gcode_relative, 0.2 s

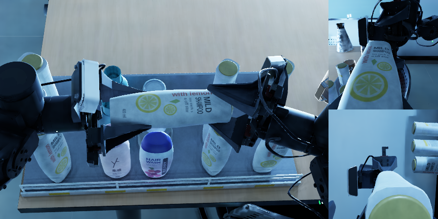R 337 -99 343, 34 94 1, 3 0 -100, 76. L 336 9 328, 8 -100 0, -99 -8 -8, 51. Camera 5 1 872, 52 -4 -85, -1 -100 4

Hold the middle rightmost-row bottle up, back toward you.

T1 G91 G1 X1.4 Y-0.3 Z-3.0 A-0.2 B-0.1 C-1.4 S79.8
T2 G91 G1 X0.1 Y-0.4 Z-0.2 A-1.5 B19.2 C-0.7 S10.7
